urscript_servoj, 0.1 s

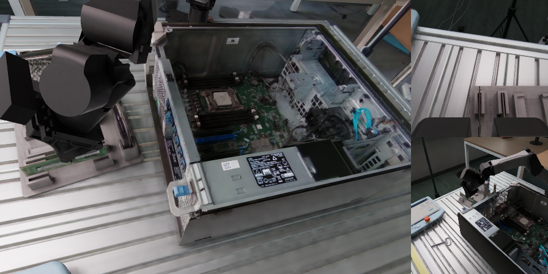R joints 3 146 132 -42 31 38, 595 -32 68, 51 -49 -71, -70 -71 -1, 0. Camera 751 198 476, -60 -5 -80, -32 93 18
servoj([0.0541, 2.5441, 2.3020, -0.7338, 0.5404, 0.6700])
rq_move(255)

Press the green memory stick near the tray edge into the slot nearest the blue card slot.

servoj([0.0550, 2.5329, 2.2918, -0.7258, 0.5490, 0.6639])
